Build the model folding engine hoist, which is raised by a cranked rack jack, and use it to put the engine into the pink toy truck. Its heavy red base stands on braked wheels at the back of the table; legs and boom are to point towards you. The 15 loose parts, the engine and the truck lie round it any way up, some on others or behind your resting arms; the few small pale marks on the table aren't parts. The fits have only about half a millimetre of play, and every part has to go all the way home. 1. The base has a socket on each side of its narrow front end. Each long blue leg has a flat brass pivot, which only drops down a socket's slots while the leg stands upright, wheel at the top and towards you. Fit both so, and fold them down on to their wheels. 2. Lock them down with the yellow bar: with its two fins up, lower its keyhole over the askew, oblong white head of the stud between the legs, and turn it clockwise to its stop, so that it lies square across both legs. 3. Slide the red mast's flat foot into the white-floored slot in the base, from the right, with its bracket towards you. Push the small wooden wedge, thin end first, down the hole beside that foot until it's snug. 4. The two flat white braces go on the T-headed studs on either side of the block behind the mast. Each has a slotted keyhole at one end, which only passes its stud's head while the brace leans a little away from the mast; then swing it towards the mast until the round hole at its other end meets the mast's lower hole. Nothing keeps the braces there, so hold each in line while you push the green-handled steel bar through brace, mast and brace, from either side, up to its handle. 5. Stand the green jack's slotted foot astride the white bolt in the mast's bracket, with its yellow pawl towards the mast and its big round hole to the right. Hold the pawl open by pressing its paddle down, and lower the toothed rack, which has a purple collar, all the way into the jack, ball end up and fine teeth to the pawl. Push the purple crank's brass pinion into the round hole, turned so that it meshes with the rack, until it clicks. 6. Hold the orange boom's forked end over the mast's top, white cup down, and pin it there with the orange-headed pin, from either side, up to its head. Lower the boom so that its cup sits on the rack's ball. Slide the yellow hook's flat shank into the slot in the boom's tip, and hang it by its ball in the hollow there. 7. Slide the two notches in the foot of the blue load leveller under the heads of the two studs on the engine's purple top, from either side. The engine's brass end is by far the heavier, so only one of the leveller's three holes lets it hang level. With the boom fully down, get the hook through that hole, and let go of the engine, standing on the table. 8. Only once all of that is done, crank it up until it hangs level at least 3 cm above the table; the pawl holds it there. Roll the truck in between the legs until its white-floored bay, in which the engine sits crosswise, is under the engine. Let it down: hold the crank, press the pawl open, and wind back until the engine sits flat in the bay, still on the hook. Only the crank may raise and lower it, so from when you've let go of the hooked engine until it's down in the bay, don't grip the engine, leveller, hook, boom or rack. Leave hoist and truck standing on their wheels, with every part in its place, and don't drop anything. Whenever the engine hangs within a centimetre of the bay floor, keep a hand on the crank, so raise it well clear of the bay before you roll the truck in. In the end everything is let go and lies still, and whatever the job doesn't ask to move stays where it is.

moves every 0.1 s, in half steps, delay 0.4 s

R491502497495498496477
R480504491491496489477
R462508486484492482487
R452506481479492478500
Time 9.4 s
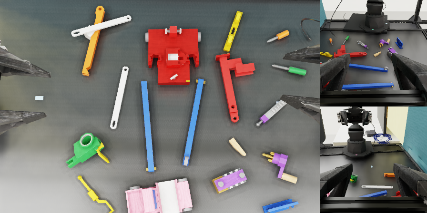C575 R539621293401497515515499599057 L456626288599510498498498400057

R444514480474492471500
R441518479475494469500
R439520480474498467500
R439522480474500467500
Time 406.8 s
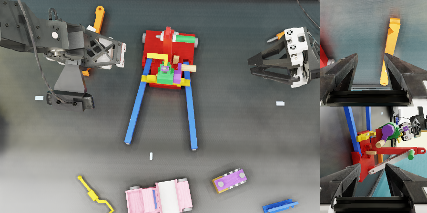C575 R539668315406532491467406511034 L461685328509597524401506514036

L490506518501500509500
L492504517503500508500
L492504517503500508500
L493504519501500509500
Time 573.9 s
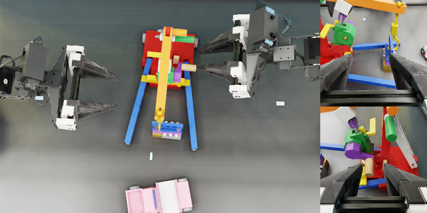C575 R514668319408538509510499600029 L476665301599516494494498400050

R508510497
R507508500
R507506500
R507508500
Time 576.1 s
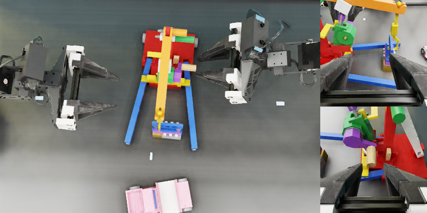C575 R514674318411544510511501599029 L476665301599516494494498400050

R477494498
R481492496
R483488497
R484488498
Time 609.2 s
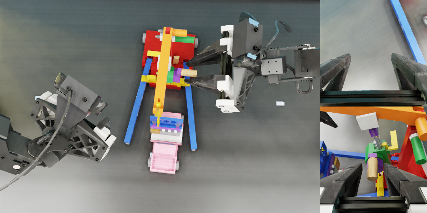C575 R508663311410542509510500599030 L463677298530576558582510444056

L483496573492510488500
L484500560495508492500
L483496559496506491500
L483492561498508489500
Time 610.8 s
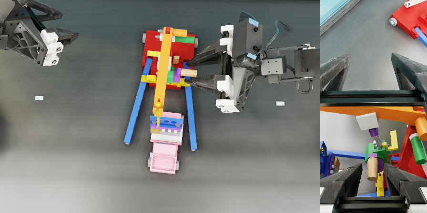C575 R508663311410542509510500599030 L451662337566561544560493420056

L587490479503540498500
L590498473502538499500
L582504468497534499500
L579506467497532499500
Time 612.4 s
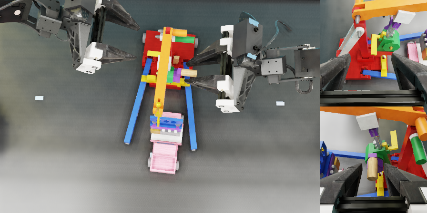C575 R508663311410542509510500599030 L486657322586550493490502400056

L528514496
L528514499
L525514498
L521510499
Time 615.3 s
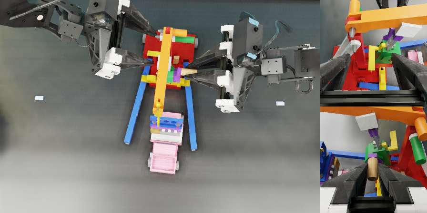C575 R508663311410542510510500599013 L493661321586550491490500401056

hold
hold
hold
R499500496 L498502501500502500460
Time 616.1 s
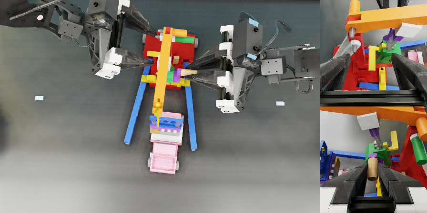C575 R508663311409542509510500600013 L493661321586550491490500401050

R502508484 L496508505
R500508486 L496508505
R500506486 L496504505
R501506487 L497502502
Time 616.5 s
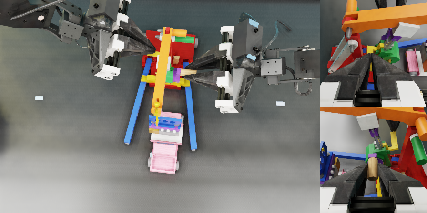C575 R507663311409541510511500599013 L494661320586550490488500401000

R502506484 L496504505
R501506487 L496504505
R501506487 L495504503
R501506487 L495502503
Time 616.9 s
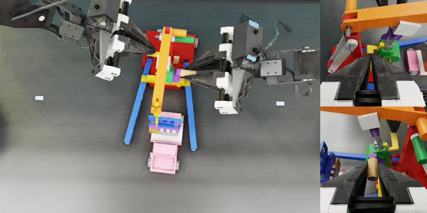C575 R507663310409541511511500599013 L494662320586550490488500401000

R502506489 L497502502
R501504490
R501504490
R501506490
R502504492
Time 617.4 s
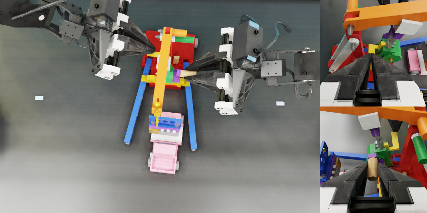C575 R507663310409541510512500599013 L493662321586550490488500401000

R502506492
R501506490
R500502493
R500504493
R500504493
R500502493
R500502493
R500504493
R500504493
R500504493
R501504494 L501500502
R501504494 L500506500
R499502496 L499508503
L500510500
L499512503
L500512500
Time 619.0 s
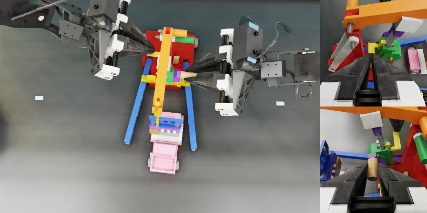C575 R507663309409541510511500599013 L493662321586550490488500401000

L500510500
L499506498
hold
hold
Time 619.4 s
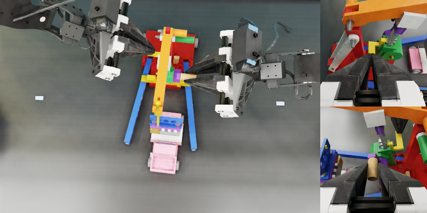C575 R507664309409541509510500599013 L493664321586550490488501401000

hold
hold
hold
hold
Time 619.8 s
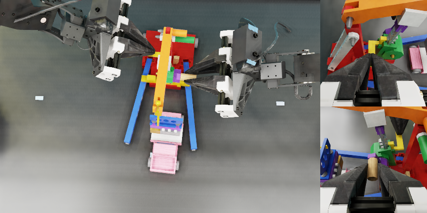C575 R507664309409541509510500600013 L493665321586550490488500401000

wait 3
R500498507
R502498513499504503500
R500496519
R500492522
R503494527
R502494529
R502494537501506502500
R502494537500506500500
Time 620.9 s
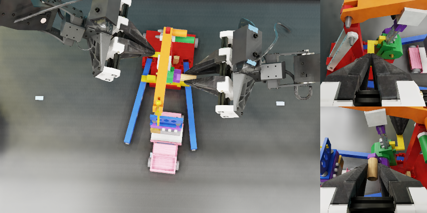C575 R507664308409541508509500600013 L493665321586550490488500401000

R502496539498508501500
R502496544499510503500
R503500546501510502500
R502500544501508502500
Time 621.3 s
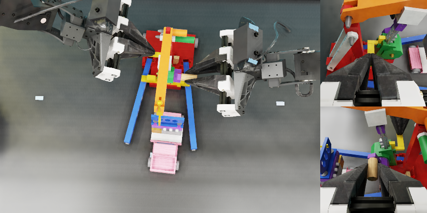C575 R508664309409541507507500600013 L493665321586550490488500401000

R500504540500506500500
R501508535
R501508528
R500508522
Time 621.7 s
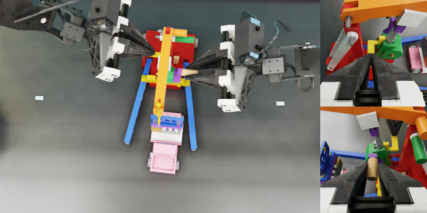C575 R508663312409540508508500600013 L493665321586550490488500401000

R498506518
R498506516
R497504514
R496500512
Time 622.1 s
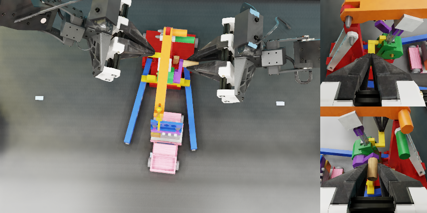C575 R509666316410542510511500599013 L493665321586550490488500401000

R497502509
R497500509
R497500509
R497498509
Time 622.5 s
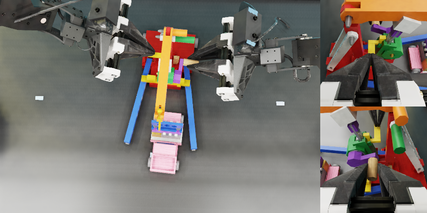C575 R509668318410542510511501599013 L493665321586550490488500401000

R497498509
R498502508
R499500510
R498496508
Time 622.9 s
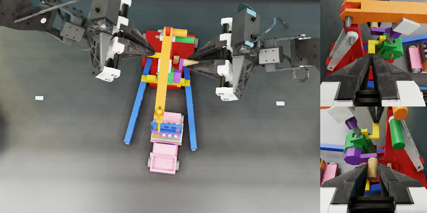C575 R509670318410543510511501599013 L493665321586550490488500401000

R498496508
R499496510
R500494507
R498490508
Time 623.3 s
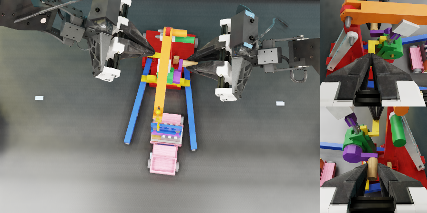C575 R509671318410543509510500599013 L493665321586550490488500401000

R499490510
R498490508
R499490510
R499490510
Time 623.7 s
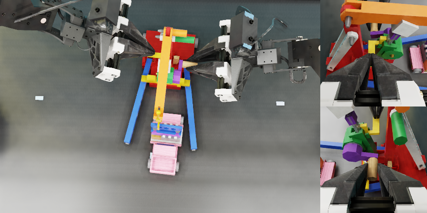C575 R509672318410543509510501599013 L493665321586550490488500401000

R500492507
R500494507
R499494506
R502496506
R499494506
R499496506
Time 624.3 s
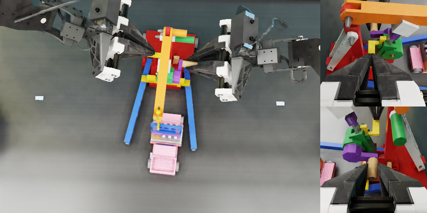C575 R509672318410542509510500600013 L493665321586550490488500401000

R501498504
R499496503
R501498504
R499498503
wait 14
L501488502
L503478501
L488464503
L474450508
L478460507504500495500
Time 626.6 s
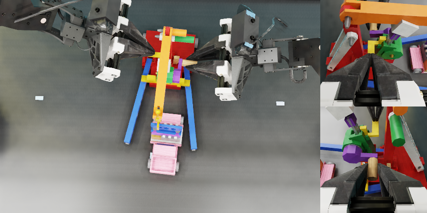C575 R509671319409541509511500599013 L493665321586550490488500401000

L487476506
L497488499
L500490500
L500490500
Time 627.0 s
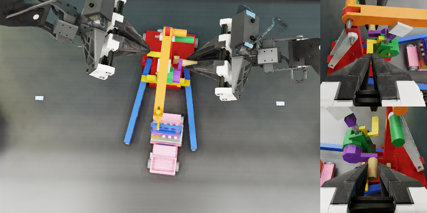C575 R509671319409541509511500599013 L490661321585551489488500401000

L499490503
L500494500
L500496500
hold
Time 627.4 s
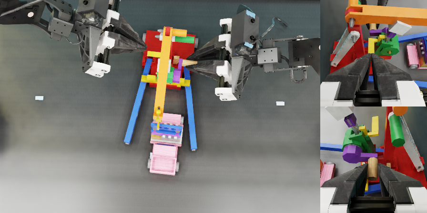C575 R509671319409541510511500599013 L489660321586551490488500401000

hold
hold
hold
R500500500500500500517
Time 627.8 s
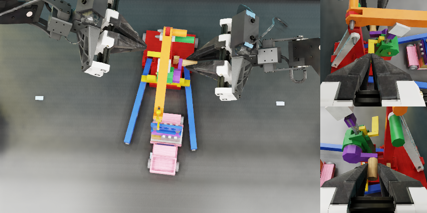C575 R509671319409541510511500599013 L489659321586550490488501401000

R501498502500500500518
R502502499500500500512
hold
hold
hold
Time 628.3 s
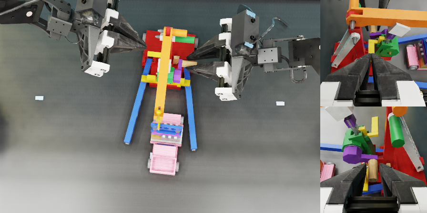C575 R509671319409541510511500599023 L489659321586550490488501401000

hold
hold
hold
hold
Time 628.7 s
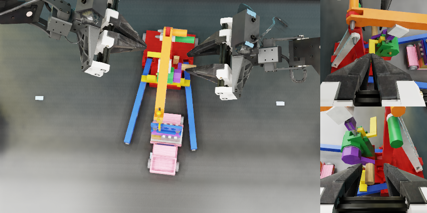C575 R509671319409541510511500599029 L489659321586550490488501401000

hold
R501504497
hold
hold
R503504501
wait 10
R511496498 L489494502
R523492495 L481486503
R537478495 L462478508
R550470496 L451474506
R569448496 L434450505
R579432494 L422432508
R582420494 L420416509
R580418495 L422414508
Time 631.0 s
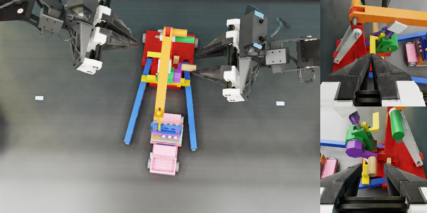C575 R513670318409541509510500599029 L485656322586550490488500401000

R561434494 L443430504
R540450500505500497500 L464444504
R519474500 L486466504
R508486505 L497482507
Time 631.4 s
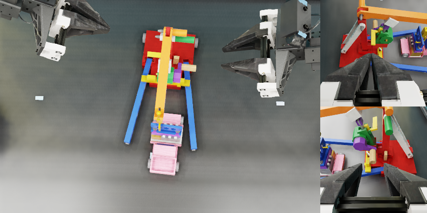C575 R526658316409540509511502599029 L472644323586549490489499401000

R498490508 L504492507
R497490509 L505494508
R497492509 L507492507
R497490509 L507492507
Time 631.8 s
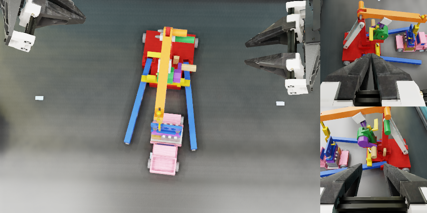C575 R534651315410542509510501599029 L465636323586550490488500401000

R495490510 L504496507
R495492508 L503502505
R498498504 L502504503
hold
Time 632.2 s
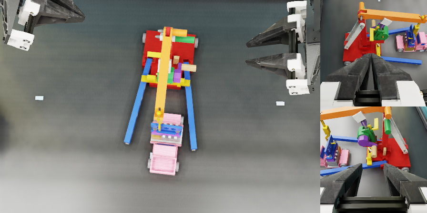C575 R534651315410542509510500599029 L465635323586550490488501401000

hold
hold
hold
L500500500500500500530
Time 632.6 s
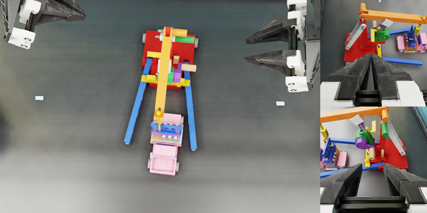C575 R534650316410541510511500599029 L466635324586550490488501401000

L500498500500500500530
L500500500500500500522
L500500500500500500505
hold
hold
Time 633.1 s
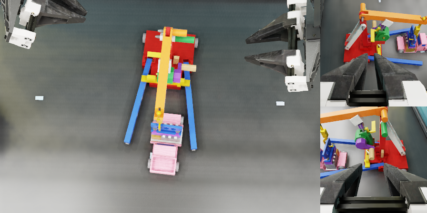C575 R533650316410541510512500599029 L466635324586550490488500401017

hold
hold
hold
hold
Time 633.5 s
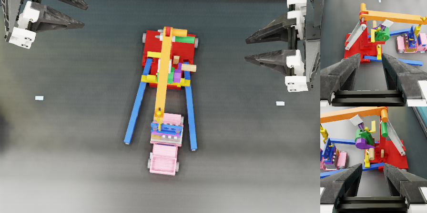C575 R533650316410541510511500599029 L466635324586550490488500401029

hold
hold
hold
hold
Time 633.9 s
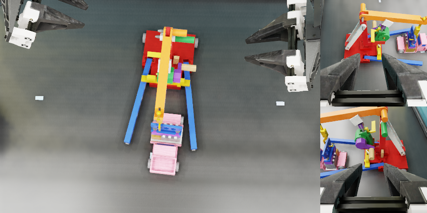C575 R533650316410541510511500599029 L466635324586550490488500401029

hold
hold
hold
hold
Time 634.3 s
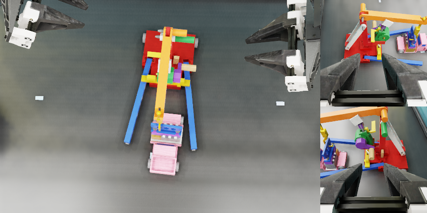C575 R533650316410541510511500599029 L466635324586550490488500401029

hold
hold
hold
hold
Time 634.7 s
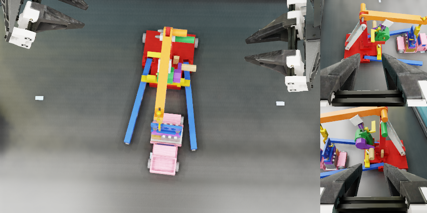C575 R533650316410541510511500599029 L466635324586550490488500401029

done
